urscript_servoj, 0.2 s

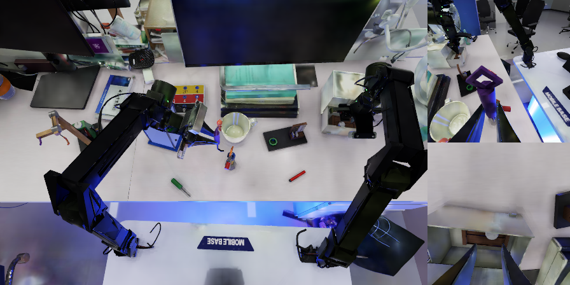R joints -14 125 114 -75 -2 165, 429 -399 82, 4 0 -100, -3 100 0, 32. L joints -16 100 83 -55 67 72, 283 40 227, -21 -92 -34, -98 22 0, 15. Camera 7 5 866, 38 5 -92, 5 -100 -4
servoj([-0.2358, 2.1804, 1.9923, -1.3083, -0.0267, 2.8757]) # right
rq_move(163) # right
servoj([-0.2854, 1.7469, 1.4549, -0.9603, 1.1706, 1.2630]) # left
rq_move(212) # left

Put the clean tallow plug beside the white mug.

servoj([-0.2260, 2.1894, 1.9369, -1.2340, -0.0284, 2.8856]) # right
rq_move(162) # right
servoj([-0.2118, 1.4893, 1.1511, -0.6749, 1.1251, 1.0379]) # left
rq_move(255) # left
